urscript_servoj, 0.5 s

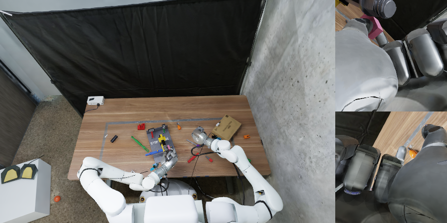R joints -60 -66 3 -130 -101 43 1, 537 -233 211, 85 -29 -44, -31 -95 3, 36, tips -43 -142 232, -41 -187 234, -13 -144 130, 6 -146 130, 25 -150 123. L joints -21 48 135 -136 139 13 -56, 428 -12 184, 99 8 -6, 9 -99 8, 9, tips -31 153 231, -33 169 231, -12 143 138, 9 144 134, 28 149 125. Camera -86 2 1391, 56 -1 -83, -4 -100 -2
servoj([-1.0498, -1.1493, 0.0594, -2.2608, -1.7577, 0.7449, 0.0109]) # right
rq_move(158) # right
set_thumb([-0.043, -0.142, 0.232]) # right
set_index([-0.041, -0.187, 0.234]) # right
set_middle([-0.013, -0.144, 0.130]) # right
set_ring([0.006, -0.146, 0.130]) # right
set_little([0.025, -0.150, 0.123]) # right
servoj([-0.3726, 0.8297, 2.3611, -2.3788, 2.4295, 0.2334, -0.9742]) # left
rq_move(232) # left
set_thumb([-0.031, 0.153, 0.231]) # left
set_index([-0.033, 0.169, 0.231]) # left
set_middle([-0.012, 0.143, 0.138]) # left
set_ring([0.009, 0.144, 0.134]) # left
set_little([0.028, 0.149, 0.125]) # left

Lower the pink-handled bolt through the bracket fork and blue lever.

rq_move(150) # right
servoj([-0.3381, 0.8824, 2.4000, -2.3414, 2.5433, 0.2214, -0.9346]) # left
rq_move(255) # left
set_thumb([-0.032, 0.152, 0.232]) # left
set_index([-0.033, 0.170, 0.231]) # left
